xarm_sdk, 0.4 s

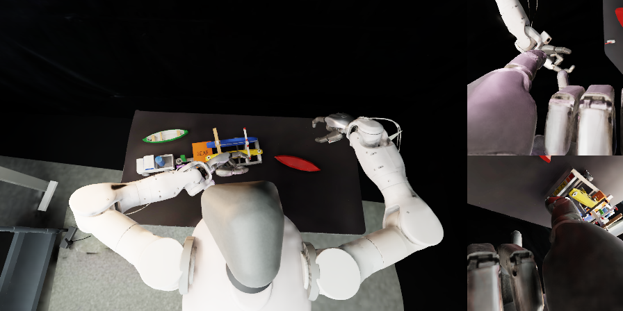R 518 -300 222, -6 36 -93, -100 -9 3, 52, tips -48 -67 196, -45 -131 200, -20 -80 98, 0 -81 92, 18 -88 81. L 345 2 260, -20 -97 -15, 90 -12 -42, 26, tips -42 79 190, -40 118 196, -16 79 100, 3 80 94, 21 85 83. Camera 67 45 1156, 34 1 -94, 4 -100 0
right.set_servo_cartesian([517.9, -300.0, 222.2, 178.2, 21.4, -85.4])
right.set_gripper_position(473)
right.move_thumb(-48.4, -67.1, 196.1)
right.move_index(-44.7, -130.7, 199.9)
right.move_middle(-20.5, -79.6, 98.2)
right.move_ring(-0.2, -80.7, 92.5)
right.move_little(18.2, -88.2, 80.8)
left.set_servo_cartesian([345.5, 1.7, 260.2, -109.4, 63.5, 150.9])
left.set_gripper_position(235)
left.move_thumb(-41.6, 79.1, 190.3)
left.move_index(-39.8, 118.5, 196.0)
left.move_middle(-16.2, 79.4, 100.4)
left.move_ring(3.0, 79.5, 93.8)
left.move_little(21.4, 84.9, 82.7)

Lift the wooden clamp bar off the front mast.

right.set_servo_cartesian([518.1, -300.1, 222.2, 178.1, 21.4, -85.4])
right.set_gripper_position(499)
right.move_thumb(-48.2, -67.7, 196.0)
right.move_index(-44.4, -129.9, 199.9)
left.set_servo_cartesian([353.4, 24.0, 256.3, -167.8, 61.0, 83.8])
left.set_gripper_position(250)
left.move_middle(-16.1, 79.3, 100.5)
